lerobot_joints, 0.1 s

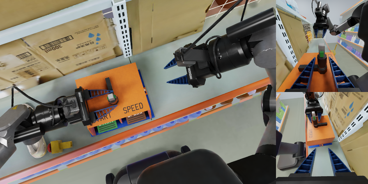R joints -38 -59 -7 -117 -104 95 -118, 342 -140 192, 12 70 -71, 99 -17 0, 42. L joints -75 75 -97 -97 24 -61 46, 334 55 152, -4 -100 -1, -100 4 -1, 44. Camera 205 11 846, 18 -6 -98, -33 -94 0
{"right_j1.pos": -38.1, "right_j2.pos": -58.8, "right_j3.pos": -6.9, "right_j4.pos": -116.6, "right_j5.pos": -103.8, "right_j6.pos": 94.9, "right_j7.pos": -118.0, "right_grip.pos": 41, "left_j1.pos": -74.6, "left_j2.pos": 75.0, "left_j3.pos": -97.4, "left_j4.pos": -96.6, "left_j5.pos": 23.7, "left_j6.pos": -61.1, "left_j7.pos": 45.9, "left_grip.pos": 43}

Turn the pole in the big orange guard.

{"right_j1.pos": -38.1, "right_j2.pos": -58.8, "right_j3.pos": -6.9, "right_j4.pos": -116.6, "right_j5.pos": -103.8, "right_j6.pos": 94.9, "right_j7.pos": -118.0, "right_grip.pos": 41, "left_j1.pos": -74.4, "left_j2.pos": 75.9, "left_j3.pos": -97.8, "left_j4.pos": -95.3, "left_j5.pos": 23.2, "left_j6.pos": -63.4, "left_j7.pos": 45.5, "left_grip.pos": 43}
